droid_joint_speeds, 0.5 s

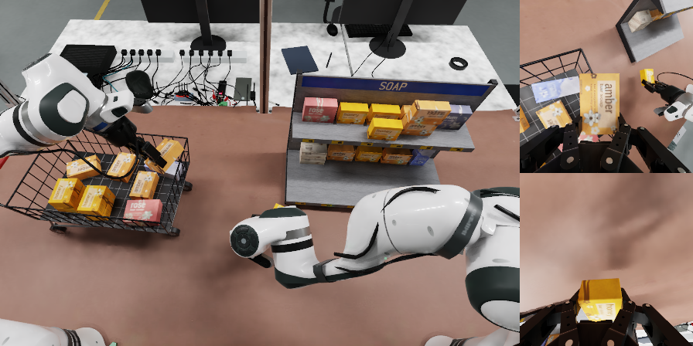R joints 45 28 19 -111 -52 125 -54, 373 -40 97, 46 -23 -86, 46 89 1, 63. L joints -8 -10 -6 -127 -29 117 29, 471 314 314, -5 -43 -90, -49 -77 40, 58. Camera -6 10 1011, 54 1 -84, 2 -100 0

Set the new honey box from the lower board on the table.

[0.16, 0.23, 0.01, 0.32, -0.04, -0.09, -0.05, 0.73, 0.00, 0.00, 0.00, 0.00, 0.00, 0.00, 0.00, 0.80]
